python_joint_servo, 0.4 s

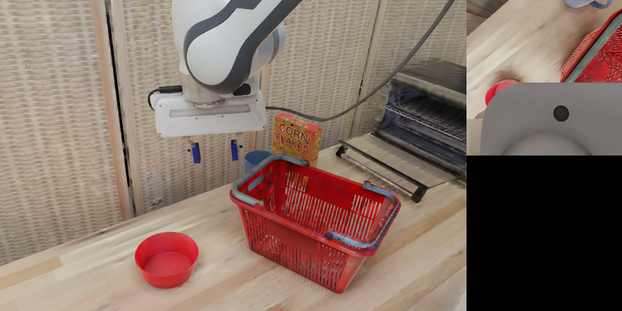R joints 11 8 11 -132 -8 134 107, 476 176 200, -4 -10 -99, -55 -83 11, 62. Camera -89 518 570, 72 -49 -49, -55 -84 2
arm.servo_j([0.192, 0.131, 0.185, -2.297, -0.135, 2.345, 1.865])
arm.gripper.move(0.062)

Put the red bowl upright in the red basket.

arm.servo_j([0.249, 0.253, 0.193, -2.194, -0.156, 2.317, 2.083])
arm.gripper.move(0.056)
